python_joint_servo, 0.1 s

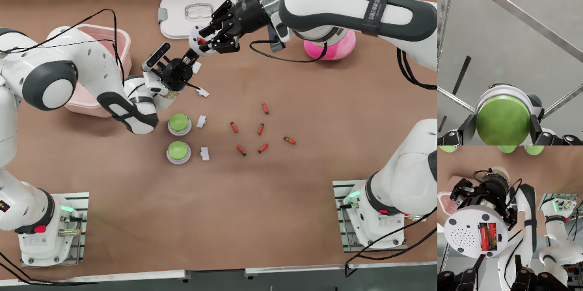R joints 59 -21 -7 -131 54 143 104, 308 -10 480, -1 81 -58, -100 -1 0, 36. L joints -40 36 -4 -126 -145 46 132, 344 5 415, 0 -50 87, -85 46 27, 67. Camera -272 -23 1195, 39 -1 -92, -5 -100 -1
right.servo_j([1.023, -0.373, -0.126, -2.285, 0.940, 2.503, 1.823])
right.gripper.move(0.036)
left.servo_j([-0.701, 0.623, -0.070, -2.196, -2.526, 0.801, 2.299])
left.gripper.move(0.067)

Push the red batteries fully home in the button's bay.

right.servo_j([1.022, -0.370, -0.125, -2.282, 0.939, 2.503, 1.823])
left.servo_j([-0.700, 0.631, -0.072, -2.191, -2.527, 0.797, 2.297])
left.gripper.move(0.027)
